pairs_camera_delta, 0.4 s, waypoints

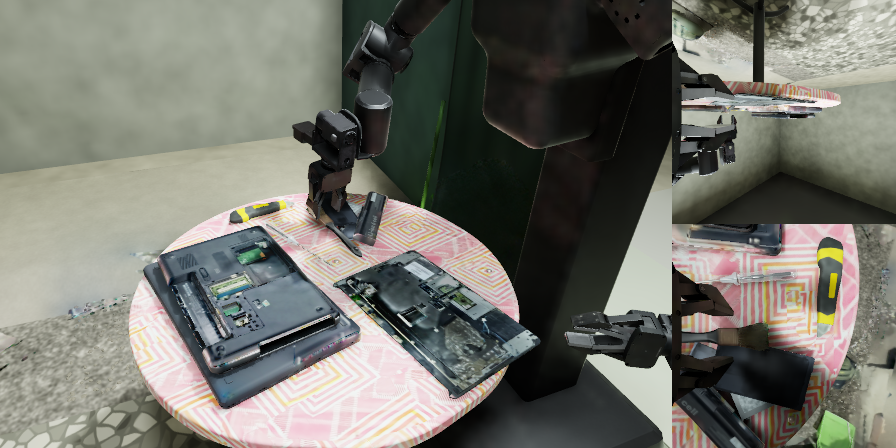R -24 -35 1132, -11 76 64, 81 -31 50, 51. L 409 182 837, -98 -10 16, 0 -84 -54, 31. Camera 636, 0 -84 -54

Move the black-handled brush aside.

R: position x=+0 y=+19 z=+17 rotation rx=+0.4 ry=+0.3 rz=+0.0 grip=-6 | L: position x=+0 y=+0 z=+0 grip=-1
